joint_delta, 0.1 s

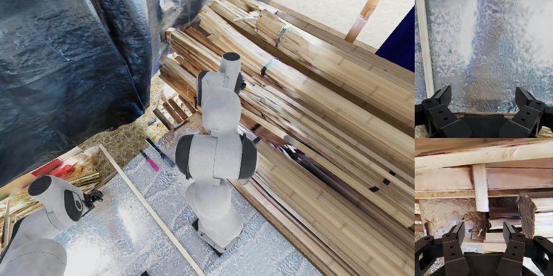R joints 93 3 -145 -122 2 121 -5, 334 -655 300, 2 -2 -100, -100 6 -2, 52. L joints -2 -18 -12 -151 -5 134 126, 398 137 214, 1 0 -100, 0 100 0, 85. Camera -104 -105 1156, 37 -35 -86, -69 -72 0

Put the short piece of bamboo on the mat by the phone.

R499433499547458492467501 L501508500505500501499501
